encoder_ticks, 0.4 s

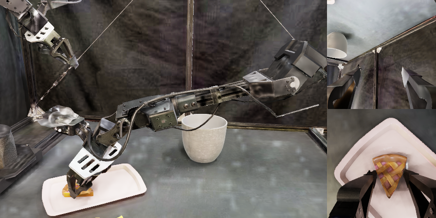R joints 6 57 -42 -17 43 27, -35 219 20, 13 55 -83, 97 -22 0, 41. L joints 39 -56 46 7 55 -10, 163 311 270, 50 -49 -72, 71 71 0, 63. Camera -573 -47 392, 94 13 -31, 14 -99 0
2121,2698,1570,1860,2533,2360,41,2497,1413,2571,2123,2678,1937,63

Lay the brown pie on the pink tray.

2117,2696,1568,1863,2530,2362,0,2497,1413,2571,2123,2678,1937,63
